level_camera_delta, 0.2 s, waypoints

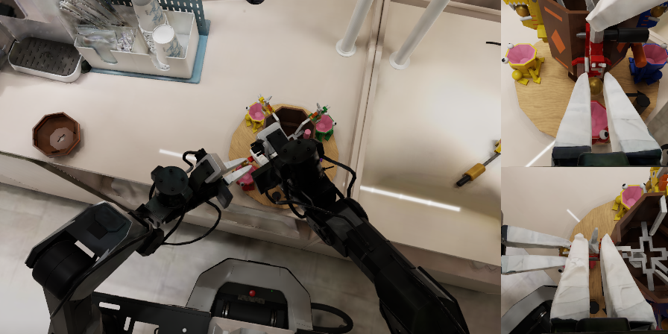R 17 732 246, -45 64 63, 82 3 57, 9. L -17 780 230, 79 31 53, 56 -1 -83, 15. Camera 935, 0 96 28, 100 0 0

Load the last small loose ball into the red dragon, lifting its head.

R506499505491500512491 L500500500500500500485
